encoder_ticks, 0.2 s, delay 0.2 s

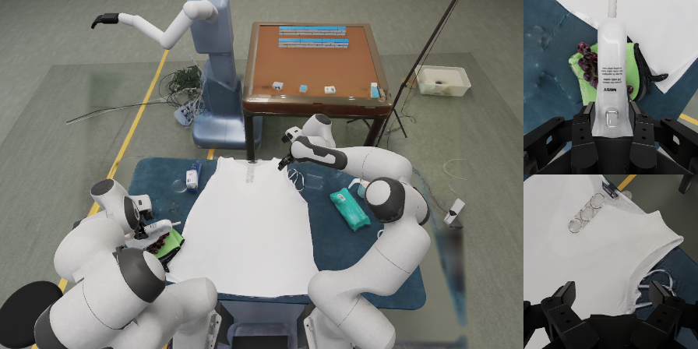R joints -42 51 58 -102 -24 133 -69, 651 -95 129, -2 39 -92, 69 -66 -29, 85. L joints 18 -20 21 -159 11 139 50, 291 477 178, -2 -1 -100, -91 -41 2, 39. Camera -118 -31 1212, 55 4 -83, 3 -100 -2
1572,2629,2705,892,1770,3557,1259,85,2253,1825,2291,243,2175,3626,2620,39

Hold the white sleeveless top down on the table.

1553,2607,2720,871,1787,3533,1248,85,2307,1752,2365,213,2242,3603,2795,0
